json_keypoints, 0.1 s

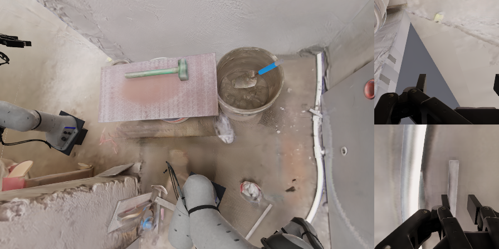R -40 -925 6, 1 2 -100, 31 95 3, 32. L 349 532 501, 49 -1 -87, 0 100 -1, 88. Camera 225 -518 1149, 7 25 -97, 39 -90 -20
{"right": {"points": [-41.8, -927.5, 125.6, -48.3, -949.3, 5.0, -32.1, -900.5, 6.3]}, "left": {"points": [290.1, 533.5, 605.9, 349.3, 585.9, 500.6, 348.9, 477.7, 502.1]}}

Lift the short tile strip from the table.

{"right": {"points": [-41.4, -928.3, 116.7, -49.8, -952.9, -3.2, -33.8, -904.4, -3.4]}, "left": {"points": [290.1, 533.4, 605.9, 349.3, 586.2, 500.7, 348.9, 477.4, 502.2]}}
